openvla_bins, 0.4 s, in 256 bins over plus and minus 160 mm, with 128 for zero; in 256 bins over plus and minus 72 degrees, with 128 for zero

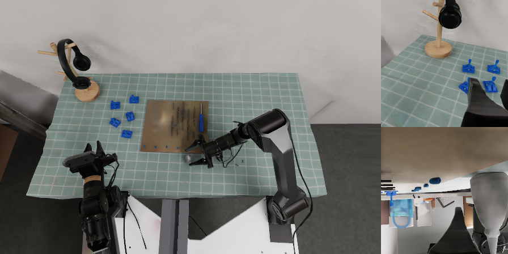R -1 126 885, -87 40 28, 28 88 -38, 55. L -333 66 734, -28 -72 63, 96 -26 13, 26. Camera 910, 0 -38 -92

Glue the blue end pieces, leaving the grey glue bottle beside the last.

128 128 128 128 128 128 132 128 128 128 128 128 128 67
